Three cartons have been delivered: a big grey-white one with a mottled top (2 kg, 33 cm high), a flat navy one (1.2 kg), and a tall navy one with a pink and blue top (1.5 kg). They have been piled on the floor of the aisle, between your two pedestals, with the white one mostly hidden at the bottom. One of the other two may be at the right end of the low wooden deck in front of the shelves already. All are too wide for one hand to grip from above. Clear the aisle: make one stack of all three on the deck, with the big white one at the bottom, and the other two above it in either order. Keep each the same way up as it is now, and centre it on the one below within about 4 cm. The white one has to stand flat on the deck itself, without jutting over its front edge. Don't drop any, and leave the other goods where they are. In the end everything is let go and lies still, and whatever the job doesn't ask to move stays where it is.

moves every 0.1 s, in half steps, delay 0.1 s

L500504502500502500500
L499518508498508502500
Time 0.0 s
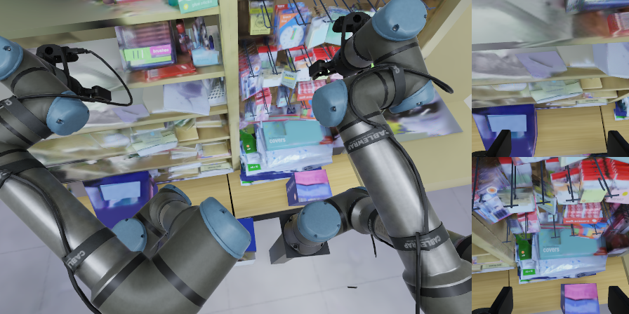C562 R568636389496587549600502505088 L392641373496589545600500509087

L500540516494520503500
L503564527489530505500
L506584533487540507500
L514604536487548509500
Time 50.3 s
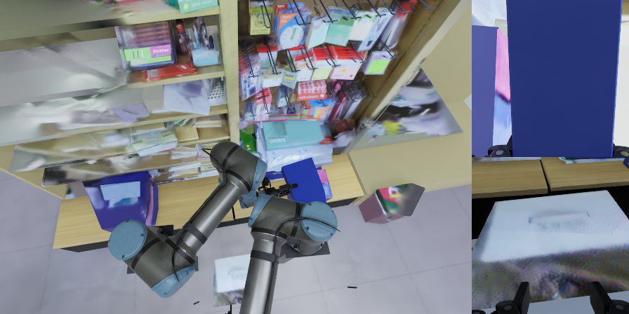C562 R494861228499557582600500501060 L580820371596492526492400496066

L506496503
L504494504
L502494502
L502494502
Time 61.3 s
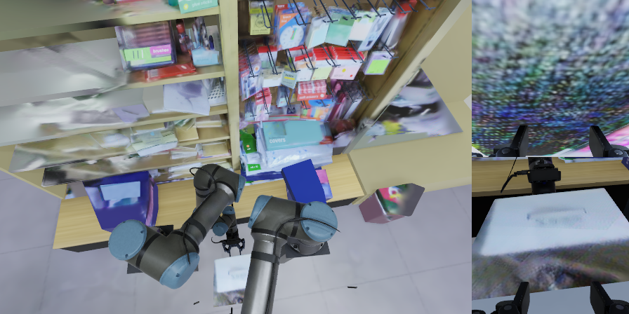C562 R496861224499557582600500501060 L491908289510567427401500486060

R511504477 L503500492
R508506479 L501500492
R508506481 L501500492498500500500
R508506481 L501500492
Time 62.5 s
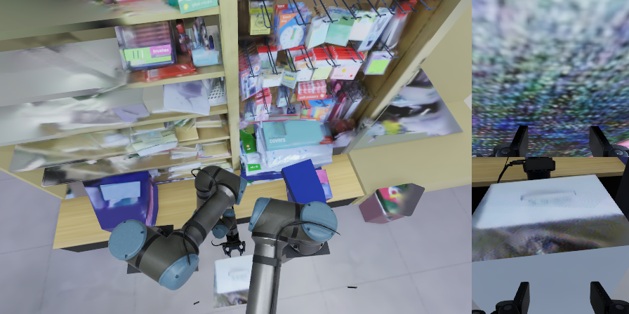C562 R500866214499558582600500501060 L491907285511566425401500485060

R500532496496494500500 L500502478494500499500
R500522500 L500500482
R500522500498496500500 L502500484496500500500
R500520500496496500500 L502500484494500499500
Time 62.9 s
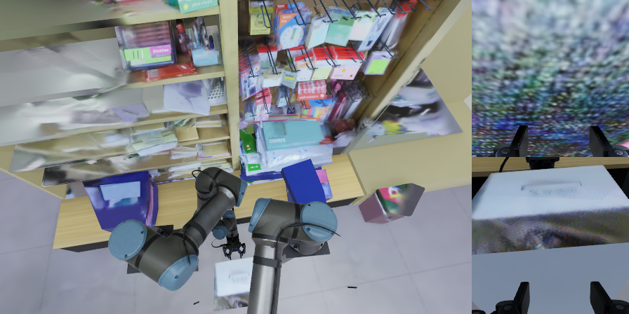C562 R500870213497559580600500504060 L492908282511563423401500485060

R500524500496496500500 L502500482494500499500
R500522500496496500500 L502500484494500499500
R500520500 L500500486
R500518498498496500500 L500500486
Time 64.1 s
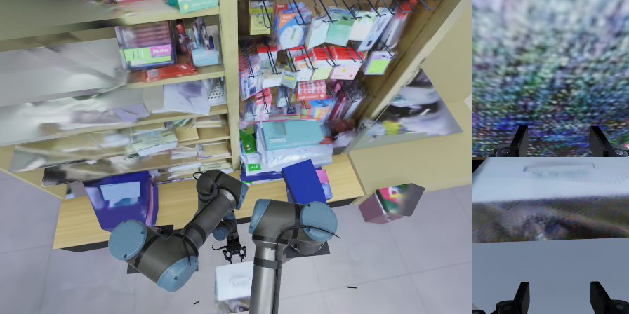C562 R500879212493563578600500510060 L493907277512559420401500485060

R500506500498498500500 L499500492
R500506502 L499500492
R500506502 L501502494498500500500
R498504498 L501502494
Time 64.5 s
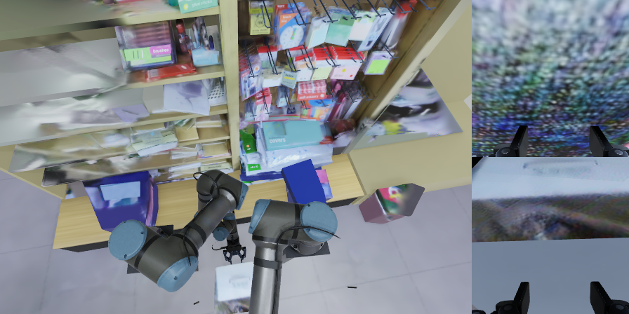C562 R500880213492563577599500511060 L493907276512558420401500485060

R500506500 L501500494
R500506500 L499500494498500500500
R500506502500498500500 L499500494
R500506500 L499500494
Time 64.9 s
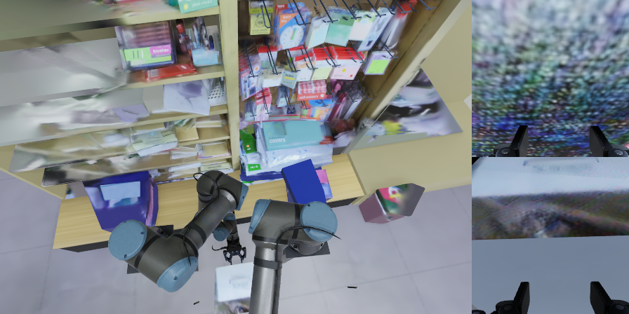C562 R500881212492563577599500511060 L493908276512558419401500485060

R500506500 L501500494
R500506502 L501500494498500500500
R500504502498498500500 L501500494
R498506500 L499500494
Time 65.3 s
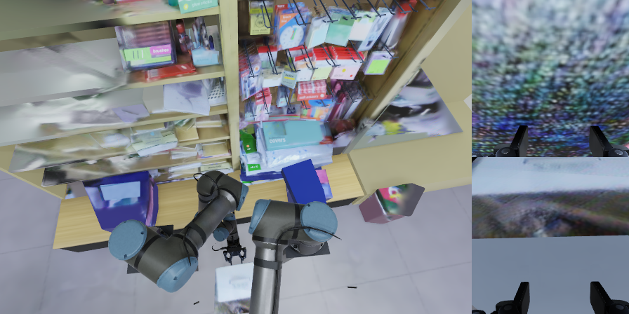C562 R500882212491564577599500511060 L493908275512557419401500485060

R498504500 L499500494
R498502496 L499500494
L498500496
L498500496
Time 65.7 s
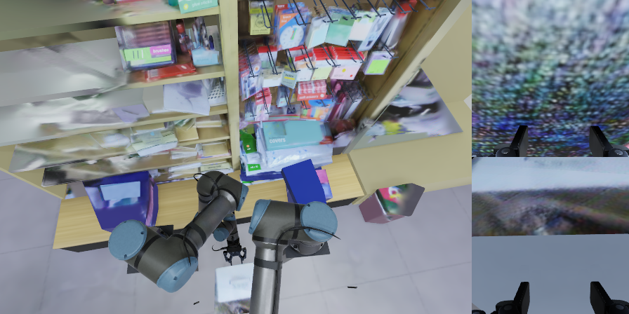C562 R500882212491564576599500512060 L493908275512557419401500485060

L498500496
L498500496
L498500496
L498500496
L498500496
L498500496
L498500496
L498500496
L498500496
L498500496
R500500502
R500500504
R499500508 L500500500498500502500
R497500512
R496498514500502500500 L500500502498502500500
R497498512 L502500504
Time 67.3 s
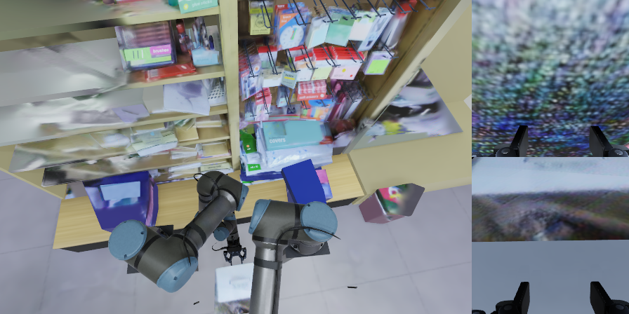C562 R500883214491564576599500512060 L493908275512556418401500485060

R497498508 L501500506
R498498504 L501500506
R498496502 L501500506
R498496502 L503500506
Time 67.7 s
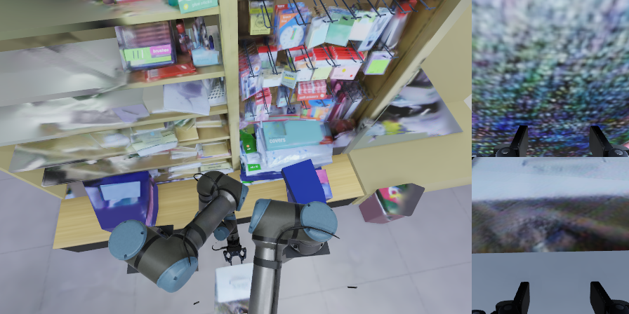C562 R499883217492564577599499511060 L493908275511556418401500486060

R498496502 L503500506
R498496502 L502500504
R500494504 L502500504
R499494506
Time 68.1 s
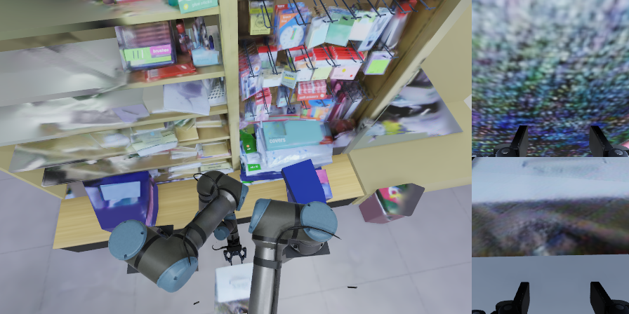C562 R499882217492564576599500511060 L493908276512556418401500486060

R499492508 L500500504
R497492508 L500500504
R497490510 L499500506
R497490510 L499500506
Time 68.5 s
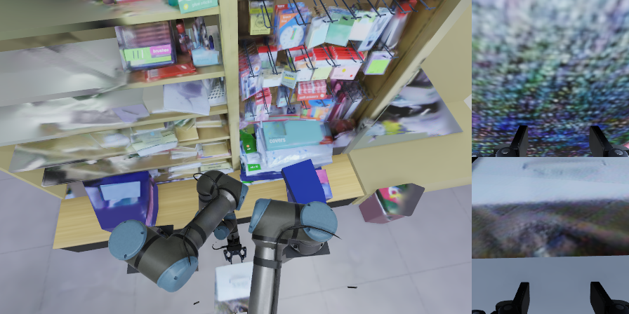C562 R499881219492564576599500511060 L493908276512556418401500486060

R499488512 L499500508
R499488512 L497500508
R499488512 L499500506
R497490512 L499500506
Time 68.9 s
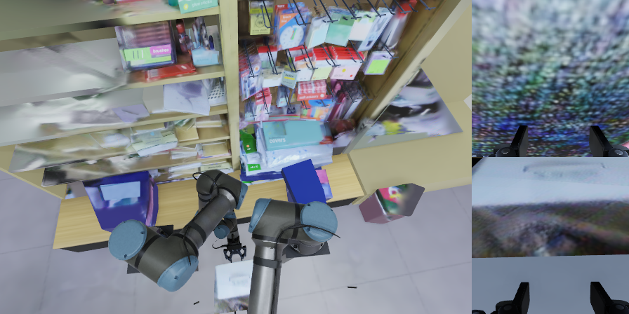C562 R499880221491564576599500511060 L493908278512556418401500486060

R497490512 L499500506
R497490512 L497500506
R498486516 L497502508
R498484520 L497502510
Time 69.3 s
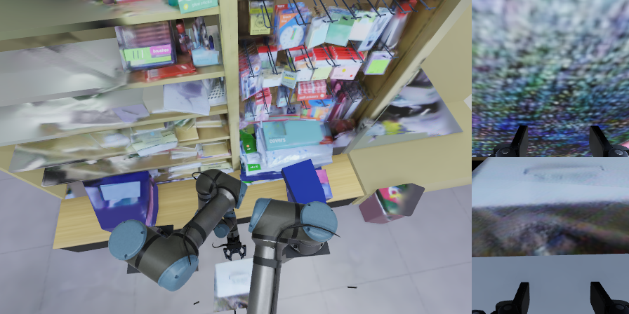C562 R499878223492564576599500511060 L493908279512556418401500486060

R497482524 L499502512
R495484524 L497502512
R495484526 L496502514
R495484526 L496502514
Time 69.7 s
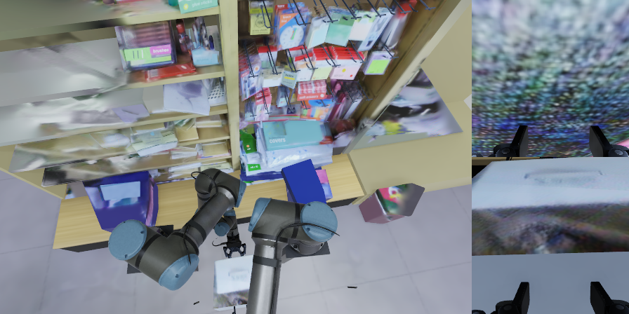C562 R498876227491564576599500511060 L492908282512556418401500486060

R497482528 L498502514498500500500
R497482526 L498502514
R497482528 L498502514
R495484524 L497502512
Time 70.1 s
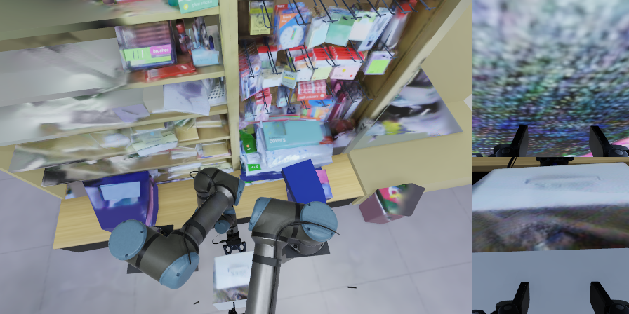C562 R497873231491564576599500512060 L492908284512555418401500486060

R495482526 L496502514
R495482524 L496500514
R497482526 L496498516
R497484524 L498496516
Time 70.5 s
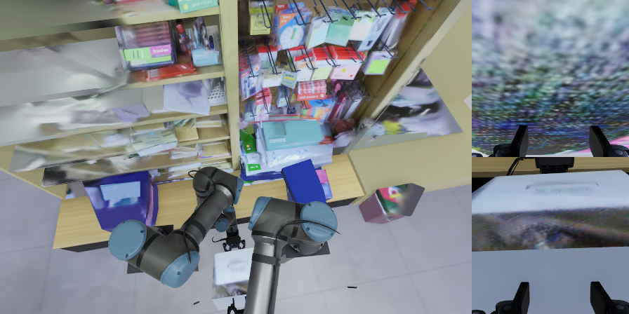C562 R497870236491564576599500511060 L492909287512555418401500486060

R497484526 L498492522
R495484526 L497488524
R496488516 L496490516
R496490516 L496488514
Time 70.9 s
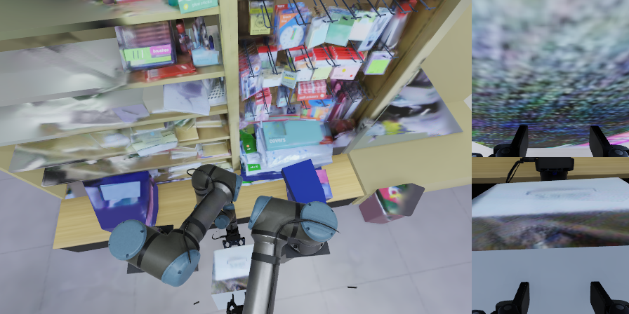C562 R496868241492564576599500511060 L491907291512555418401500486060

R496490516 L496486518
R496490516 L498486518
R496492514 L498486516
R496492514 L496482518502502502500
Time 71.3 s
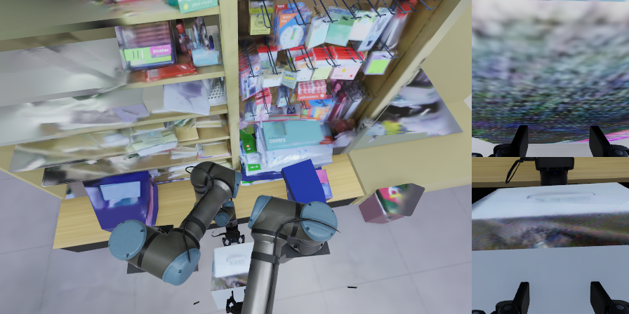C562 R496866244492564576599500511060 L491905294512555418401500486060

R496492514 L496484516
R499492512 L496484516
R498492514 L498484518
R499492512 L498484516
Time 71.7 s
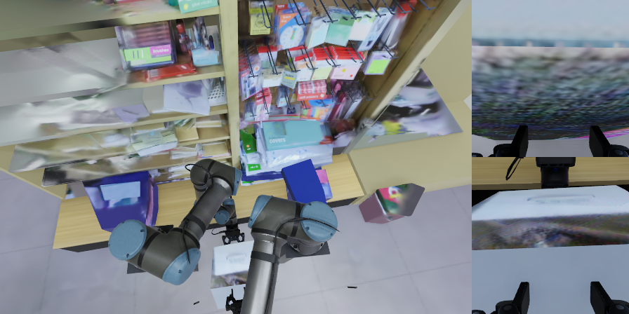C562 R495865247491564576599500511060 L490902297510556418401500487060

R496492514 L498486518502500500500
R496492514 L496484518
R496492514 L496486518
R497494512 L496486518
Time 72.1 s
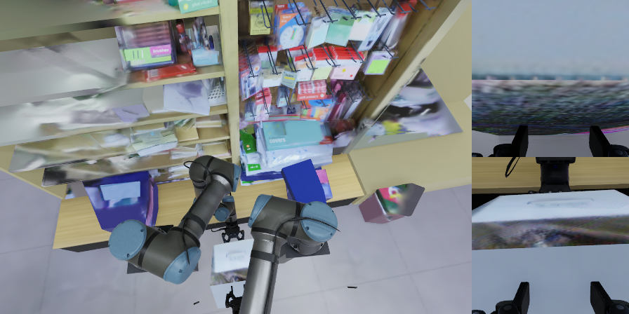C562 R495864250492564576599499511060 L490899301510557419401500487060

R496494516 L496486520502500500500
R496494514 L496486518
R496492516 L498488518
R496492516 L498488520
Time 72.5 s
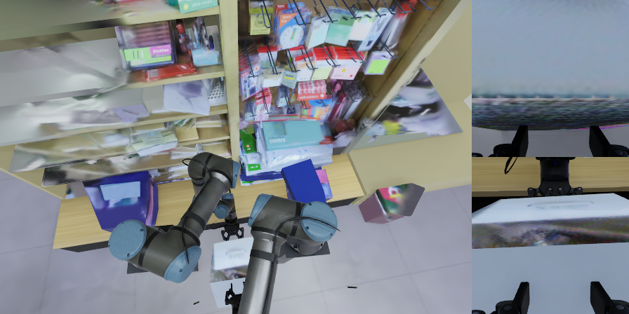C562 R495863253492564576599500511060 L489897304510558419401500487060

R496494516 L498488518502500500500
R496494514 L496488520
R496494518 L496488522
R498494516 L496490520502498500500
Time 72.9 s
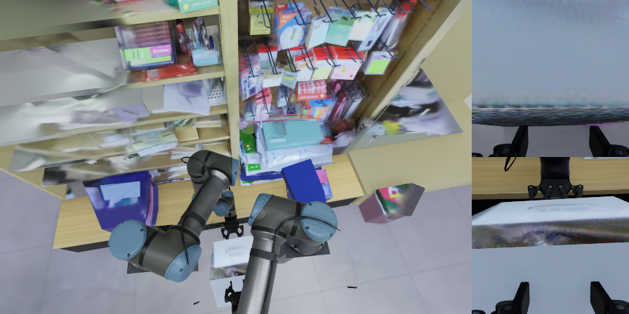C562 R494862256492564576599500511060 L489895308510559420401500487060

R496494516 L496490520
R496494518 L496490522504500500500
R496494518 L498490522
R496496516 L498490520
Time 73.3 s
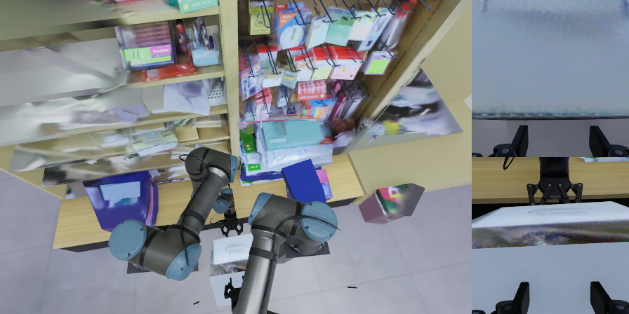C562 R493861260492564576599499511060 L488893312511560421401500487060

R496494518 L498490522
R496494516 L496492520
R498494516 L496496518502500500500
R498496518 L498496518
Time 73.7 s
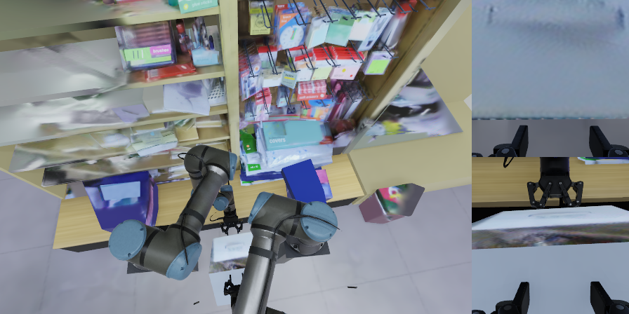C562 R493861263492564576599500511060 L488891315510560421401500487060

R498496516 L498496516
R496498514 L499498512
R496498516 L499502512
R498498516 L499502512
